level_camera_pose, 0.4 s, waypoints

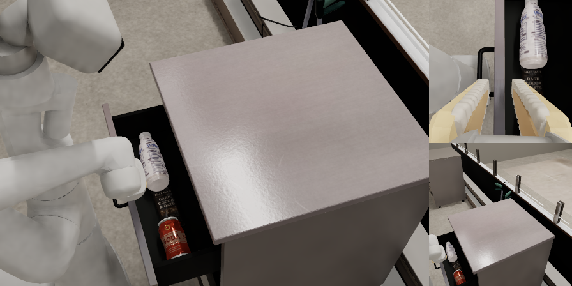R -217 1108 746, -13 88 46, 95 -2 31, 29. Camera 1018, 0 78 62, 100 0 0
R446777436487588546595498531029

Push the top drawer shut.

R444777430487589544595499531028
